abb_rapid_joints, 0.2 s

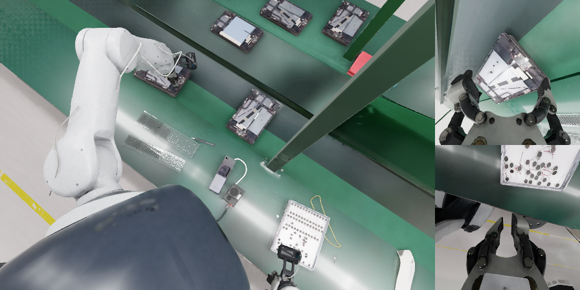R joints 54 -56 -92 -131 23 12 11, 271 -272 122, 13 11 -98, 64 -77 0, 17. L joints -22 -36 92 -69 -12 -7 -6, 357 660 59, 25 28 -93, -32 -88 -35, 121. Camera 199 14 1029, 14 24 -96, 85 -52 0
T_ROB_R: MoveAbsJ [54.2,-55.9,-92.0,-130.9,22.6,11.7,10.7], vmax, fine, tool0;
T_ROB_R: g_MoveTo 16.7;
T_ROB_L: MoveAbsJ [-22.2,-36.4,92.3,-68.9,-12.2,-7.4,-6.1], vmax, fine, tool0;
T_ROB_L: g_MoveTo 120.6;

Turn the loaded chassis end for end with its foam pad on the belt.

T_ROB_R: g_MoveTo 17.3;
T_ROB_L: MoveAbsJ [-22.7,-37.7,95.1,-69.0,-5.4,-11.1,-2.6], vmax, fine, tool0;
